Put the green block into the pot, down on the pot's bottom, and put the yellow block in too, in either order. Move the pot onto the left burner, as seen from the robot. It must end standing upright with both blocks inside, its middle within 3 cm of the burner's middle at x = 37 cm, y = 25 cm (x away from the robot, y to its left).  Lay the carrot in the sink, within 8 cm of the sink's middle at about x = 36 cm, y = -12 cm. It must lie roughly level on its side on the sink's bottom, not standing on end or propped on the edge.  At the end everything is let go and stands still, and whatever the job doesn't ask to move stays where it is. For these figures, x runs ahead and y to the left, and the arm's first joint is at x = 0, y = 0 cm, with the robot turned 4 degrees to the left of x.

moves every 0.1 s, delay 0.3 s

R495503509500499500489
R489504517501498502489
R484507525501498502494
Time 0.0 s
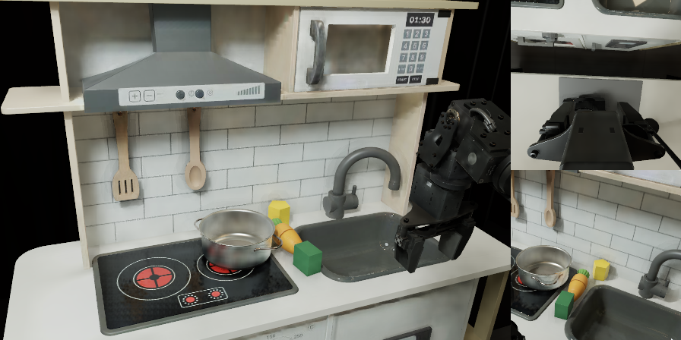C521 R549565365500599513408506461050

R481509528501498502500
R480509528
R481508528500498502500
R480507529500497502500
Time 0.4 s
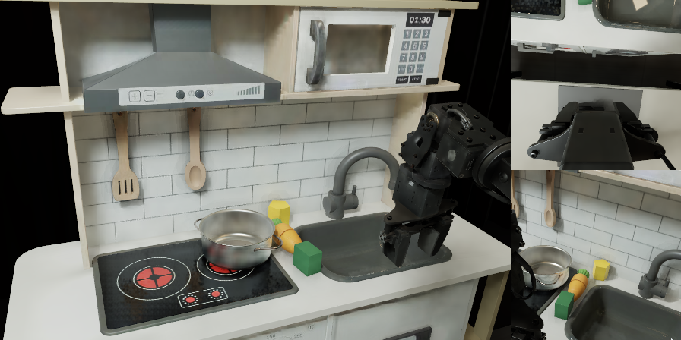C521 R546568372500599514409506459040

R480507529500498502500
R479508529501498503500
R478508530501498503500
R479507529500498502500
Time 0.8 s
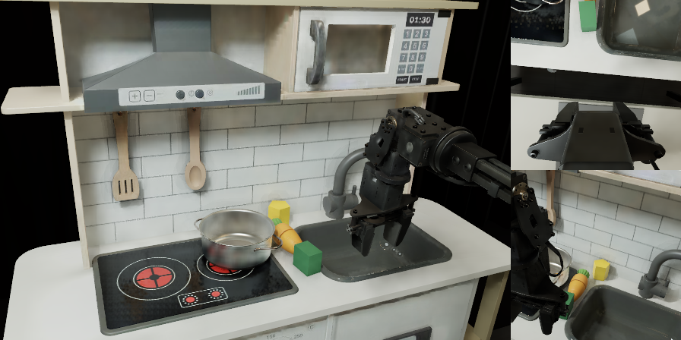C521 R539572384499599514410505456040

R478509529500498503500
R480510528501498503500
R482509525500498502500
R487505516
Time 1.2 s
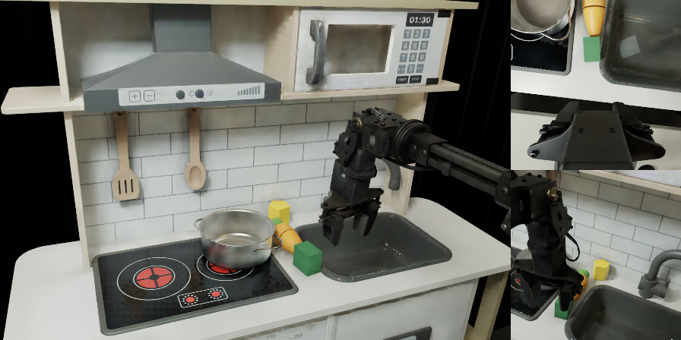C521 R532576396497599514412504454040

R489506512501498503500
R490506511502498503500
R491506509
R492504507
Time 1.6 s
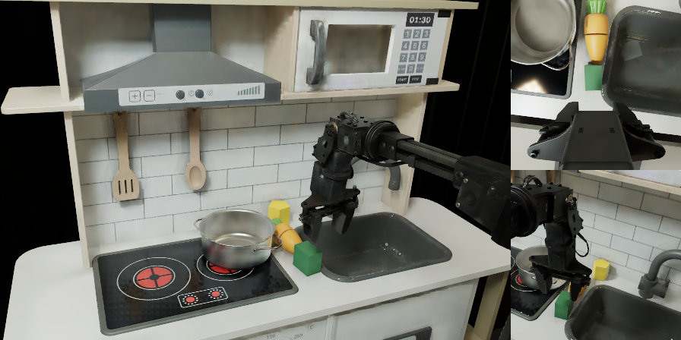C521 R528581405496599513412503452040

R492502506
R493499505
R495500503
R496501501
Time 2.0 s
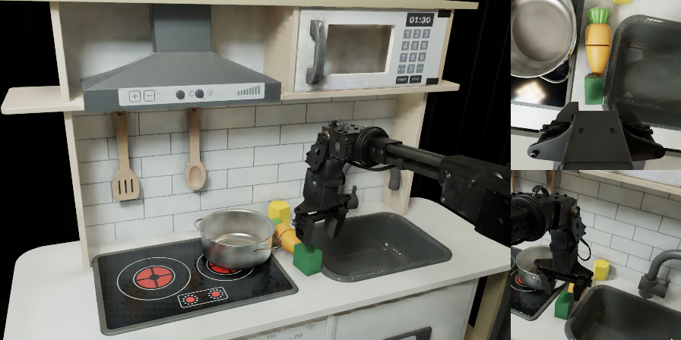C521 R526585408496599513413503451040

R496503500
R496503500
R496501500
R496498500
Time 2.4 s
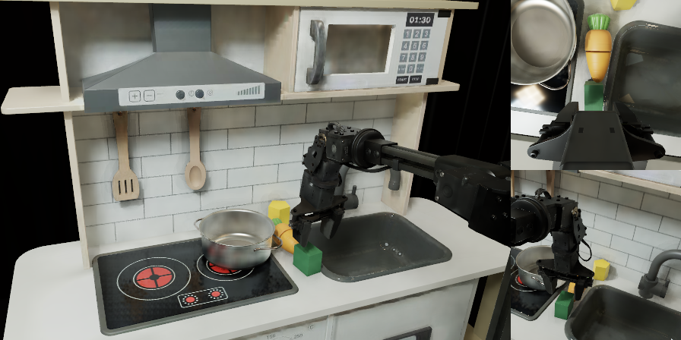C521 R525586409495599515413503450040

R497497499
R497496499
R497496499
R496496500
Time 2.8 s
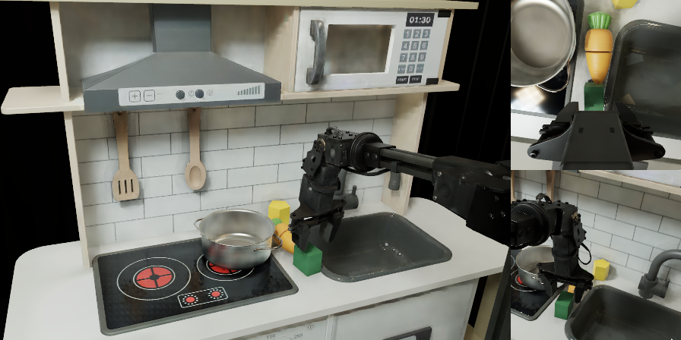C521 R525588410495599514413503450040

R496496500
R497495499
R497495499
R496496500
R497496500
R497495499
R497496499
R496496500
R496495500
R497495499
R497496499
R496496500
R496495500
R497495499
R497496499
R496496500
R497495500
R497495499
R497496500
R496502501
R495508502
R495510502
R496506502
R496503501
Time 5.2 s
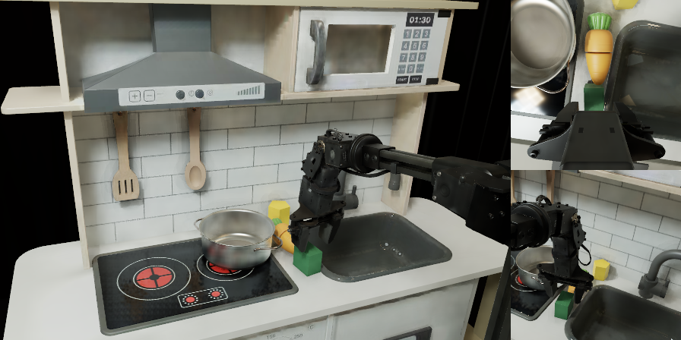C521 R524589410495599515413503450040

R496503500
R496504500
R497503500
R497503500
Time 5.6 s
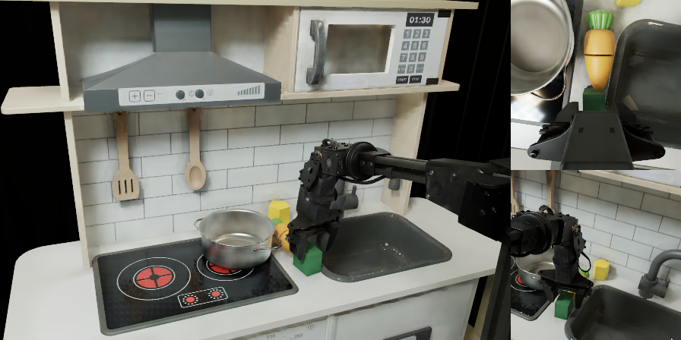C521 R524593411495599515413503450040

R497502500
R497500500
R497498500
R497497500
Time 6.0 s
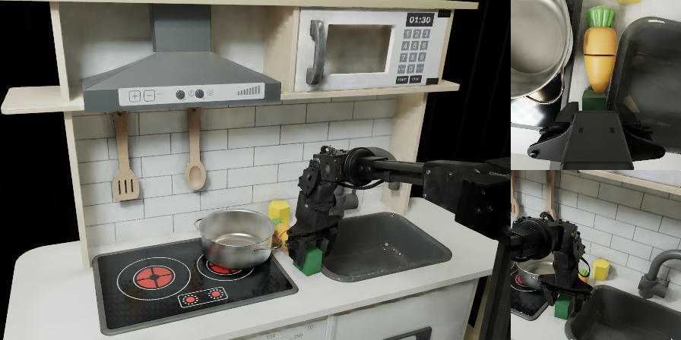C521 R524595411495599515413503450040

R497496500
R497496500
R497496500
R497496500
R497496500
R498497500
R498498500
R499498500
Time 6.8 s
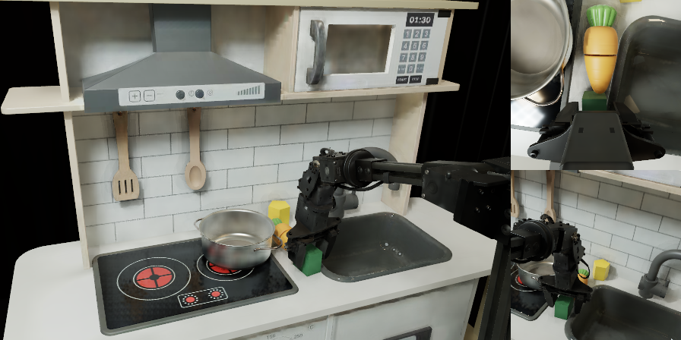C521 R524596411495599514413503450040

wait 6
R499500500500500500460
R500500500500500500460
R500500500500500500475
R500500500500500500475
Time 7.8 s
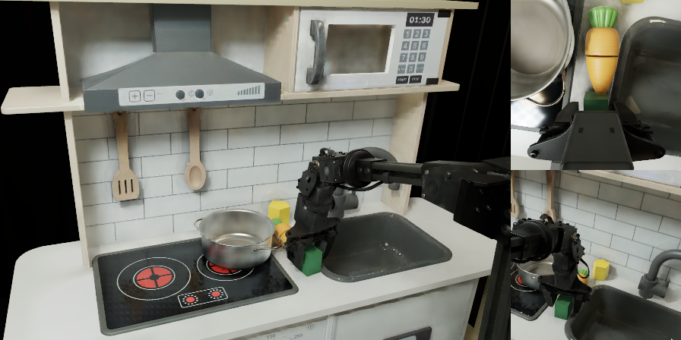C521 R523596411494599514413502450033

R500500500500500500475
R502482496
R505463492
R500450490500499501490
R493447490502498501490
R480463497501497500490
